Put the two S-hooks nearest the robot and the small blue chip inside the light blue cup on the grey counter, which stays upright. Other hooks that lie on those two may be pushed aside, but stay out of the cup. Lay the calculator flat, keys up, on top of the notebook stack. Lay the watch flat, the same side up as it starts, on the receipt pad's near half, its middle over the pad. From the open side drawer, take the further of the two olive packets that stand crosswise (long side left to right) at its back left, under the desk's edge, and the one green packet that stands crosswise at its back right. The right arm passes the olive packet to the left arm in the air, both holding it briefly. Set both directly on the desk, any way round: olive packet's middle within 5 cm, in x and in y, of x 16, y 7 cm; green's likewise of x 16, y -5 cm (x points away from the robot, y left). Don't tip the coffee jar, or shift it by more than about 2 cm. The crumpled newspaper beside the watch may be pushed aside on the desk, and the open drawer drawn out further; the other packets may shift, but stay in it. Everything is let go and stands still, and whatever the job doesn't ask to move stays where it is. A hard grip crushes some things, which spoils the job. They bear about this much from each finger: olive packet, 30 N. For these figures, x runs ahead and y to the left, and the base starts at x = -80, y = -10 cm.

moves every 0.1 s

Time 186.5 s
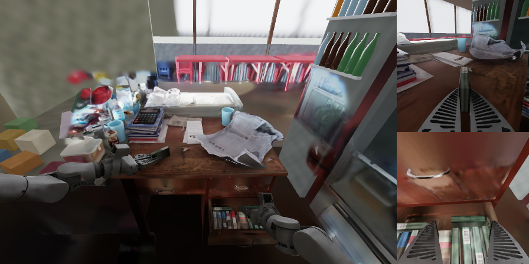C533 R569690368504573569600501494118e590606233 L452636400571531563566500425017e393546294 E500533

R502498503
R502498502
R502498502
R502498502
R501499502
R501499501
R502499501
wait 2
R502505506 L500500500500500499532
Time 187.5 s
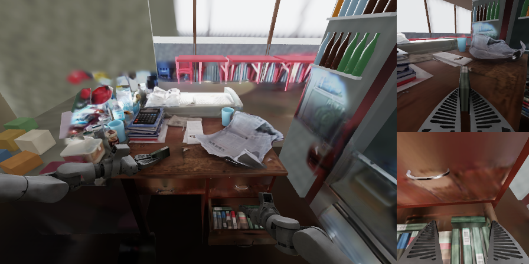C533 R569690369504572569600501493118e590606233 L452636400571531563566500425024e393546294 E500533

R502511511500498499500 L500500500500500499532
R500514513 L500500500500500500519
R501513514
R500512514 L495496496
R499511513 L490494491
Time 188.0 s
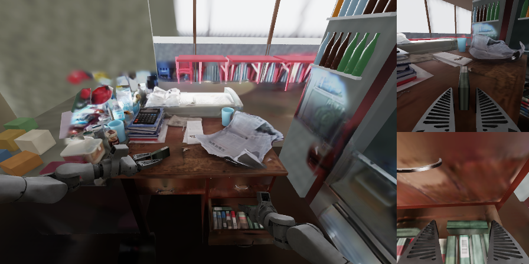C533 R570696374503572569600500495118e588607238 L451636400571530563566500425049e392546294 E500533

R499510512 L480488483
R498509510 L473483477
R498505506 L470476477
R498501503 L471473479
L479477486
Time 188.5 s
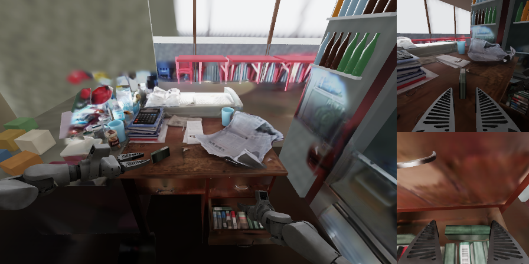C533 R570699378503572569600500495118e586608242 L440627389572530563566500425049e384539282 E500533

L485484491
R498501499500500500495 L494493495
R498501499500500500495 L498498497
R499501499500500500495 L500501498
R500501499500500500495
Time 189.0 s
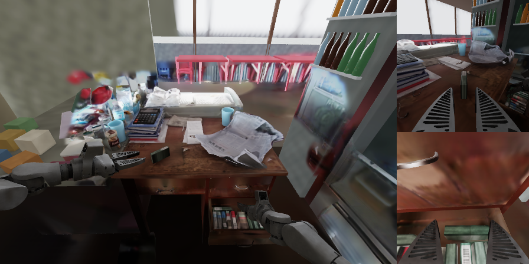C533 R570699378503572569600500495112e586608242 L437623387571530563566500425049e381536278 E500533

R500501499500500500495
R500501499500500500495
R500501499500500500495
R500501499500500500495
R500501499499500500495
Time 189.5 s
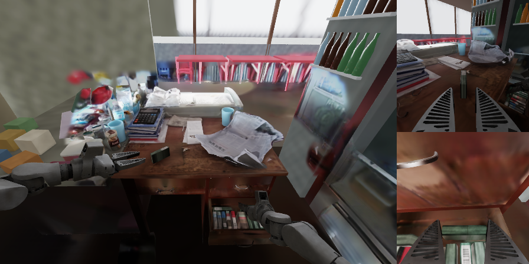C533 R570699378503572569600500495102e586608242 L437623387572530563566500425049e381536278 E500533

R500500500499500500495
R500500500500500500495
R500500500500500500495
R500499501500500500495
R500500500500500500508
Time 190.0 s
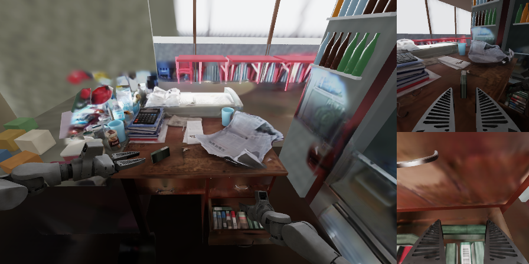C533 R570699378503572569600500495099e586608242 L437623387572530563566500425049e381536278 E500533

hold
hold
hold
R500495499505500500500
R501489498510500500500
R500485495514499499500
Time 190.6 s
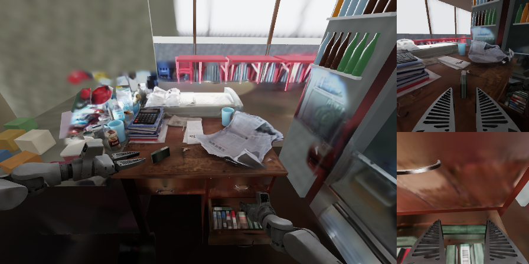C533 R570697379504567574600500495099e586608239 L437623387572530563566500425049e381536278 E500533

R500481493516499499500
R499476491514500499500
R500472490512500499500
R498466485508500500500
R500463479505500500500
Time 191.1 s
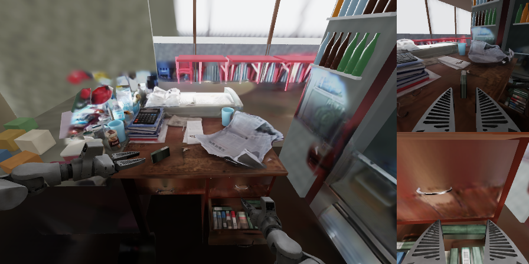C533 R569681374504548588600501495099e589604224 L437623387572530563566500425049e381536278 E500533

R499462470503499499500
R496465460502498500500
R487460467501492500500
R480453478501488500500
R474448489502484499500
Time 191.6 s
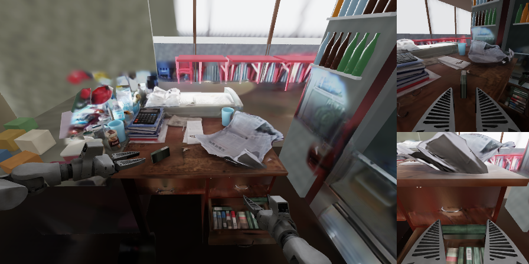C533 R564658363494544590600501506099e603593213 L437623387572530563566500425049e381536278 E500533

R470448494501482500500
R467449497500481499500
R463451498500481498500
R459455499498481498500
R456457502497482498500
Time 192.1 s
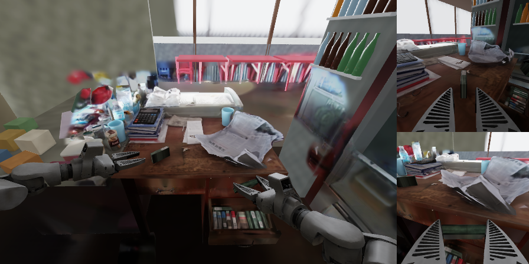C533 R547632363467544583593501537099e618580221 L437623387572530563566500425049e381536278 E500533

R453459505496482497500
R452458509496482496500
R451459516496483495500
R450461522497484495500e494509580
R456465535499488495500e479520583
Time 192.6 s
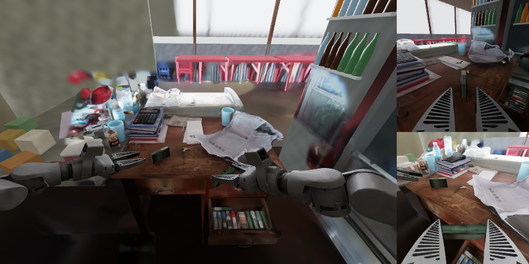C533 R523621365449556565580502560099e621578248 L437623387572530563566500425049e381536278 E500533

R467470533501492497500e478517564
R463473539500492497500e467515572
R457486543498493496500
R451487550498494496500
R452489552499495496500
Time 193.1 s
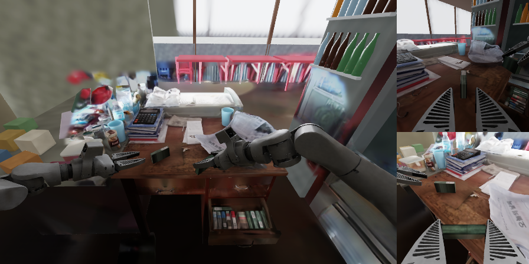C533 R506619379446564555572501569099e605585279 L437623387572530563566500425049e381536278 E500533

R452491551498495496500
R452495547497495496500e454473559
R452495545497495496500e455466554
R467495539500497498500
R477500527501498499500
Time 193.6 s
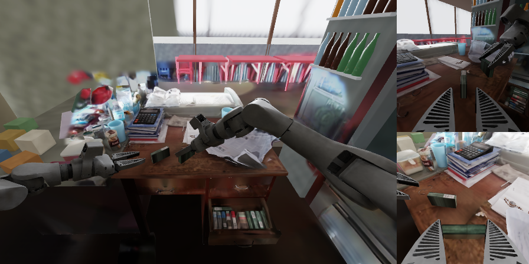C533 R484622400447571546566501575099e582576305 L437623387572530563566500425049e381536278 E500533

R489509512
R495509505
R498511502
R499513501e503500499
R500508500e503498500
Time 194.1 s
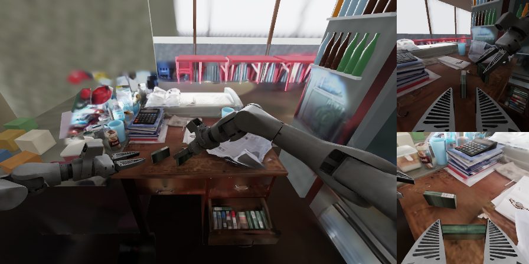C533 R481627402447571546565500576099e580576305 L437623387572530563566500425049e381536278 E500533

R502501502
R502502501
R502502500
R501502500
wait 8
R501501500499500500521
R501501500499500500521
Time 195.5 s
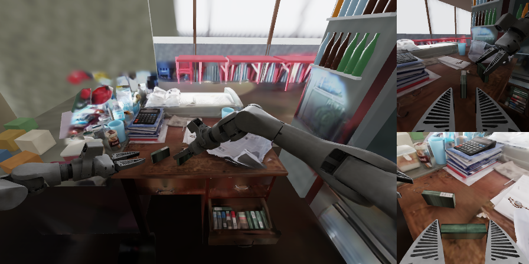C533 R482628403447571546566500575112e580575306 L437623387572530563566500425049e381536278 E500533

R500499499500499500513
R498498499
hold
R500499502
hold
R505493497
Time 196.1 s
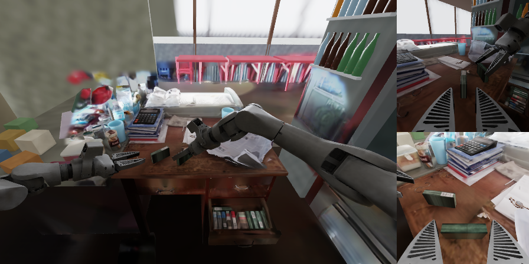C533 R482627402446571546565500576118e581575306 L437623387572530563566500425049e381536278 E500533

R510486492
R518477486
R523474481
R526467479
R528462477
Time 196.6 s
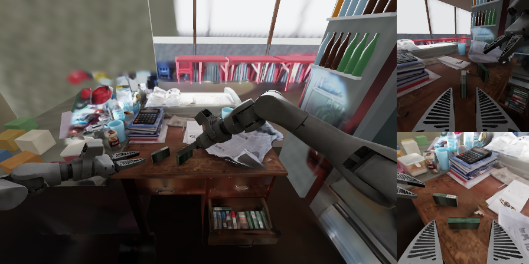C533 R490612395446570546565501576118e589572304 L437623387572530563566500425049e381536278 E500533

R522471483e526479498
R516483488e523479499
R511486500
R504492502
hold
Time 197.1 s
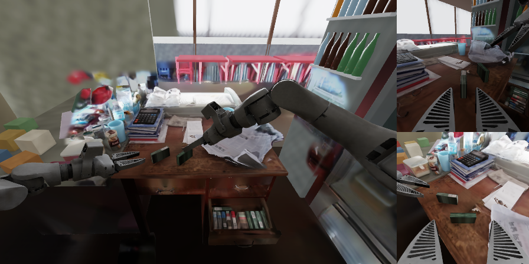C533 R496606391447571546565500576118e596566304 L437623387572530563566500425049e381536278 E500533

hold
hold
hold
hold
hold
hold
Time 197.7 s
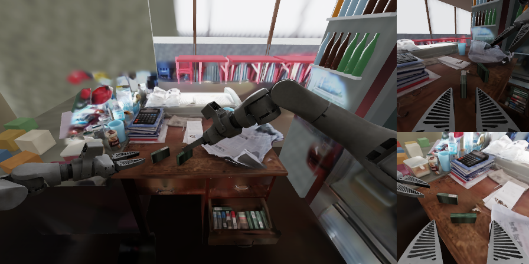C533 R496606390447571546565500576118e596566304 L437623387572530563566500425049e381536278 E500533

hold
hold
hold
hold
hold
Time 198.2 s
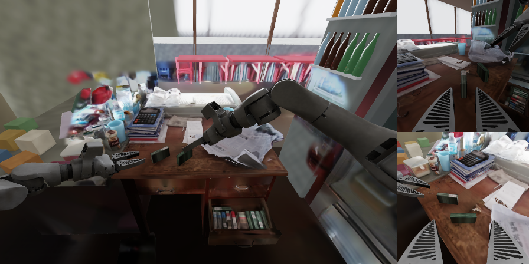C533 R496606390447571546565500576118e596566304 L437623387572530563566500425049e381536278 E500533

hold
hold
hold
hold
hold
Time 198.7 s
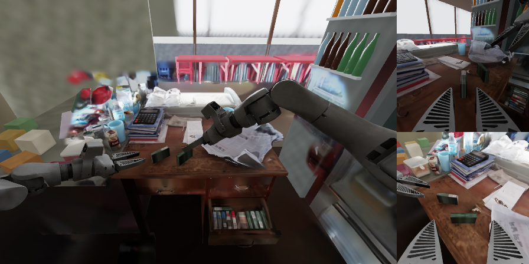C533 R496606390447571546565500576118e596566304 L437623387572530563566500425049e381536278 E500533

done
